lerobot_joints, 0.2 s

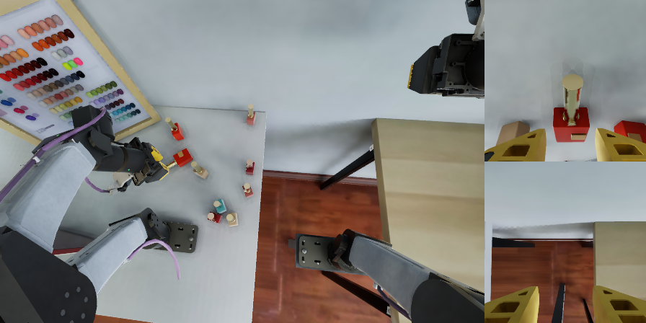R joints -13 78 99 -83 -7 -12, 281 -274 311, 48 1 -88, 1 -100 -1, 34. L joints 25 67 33 -51 21 -104, 183 251 51, 23 -28 -93, 79 62 1, 30. Camera 29 -21 606, 31 9 -95, 10 -99 -6
{"right_j1.pos": -12.7, "right_j2.pos": 77.7, "right_j3.pos": 98.7, "right_j4.pos": -82.8, "right_j5.pos": -6.9, "right_j6.pos": -11.8, "right_grip.pos": 36, "left_j1.pos": 25.4, "left_j2.pos": 66.8, "left_j3.pos": 33.1, "left_j4.pos": -51.0, "left_j5.pos": 20.8, "left_j6.pos": -104.0, "left_grip.pos": 33}

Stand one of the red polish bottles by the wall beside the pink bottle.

{"right_j1.pos": -12.7, "right_j2.pos": 77.7, "right_j3.pos": 98.7, "right_j4.pos": -82.8, "right_j5.pos": -6.9, "right_j6.pos": -11.8, "right_grip.pos": 37, "left_j1.pos": 23.9, "left_j2.pos": 70.0, "left_j3.pos": 30.6, "left_j4.pos": -45.1, "left_j5.pos": 20.5, "left_j6.pos": -105.4, "left_grip.pos": 33}
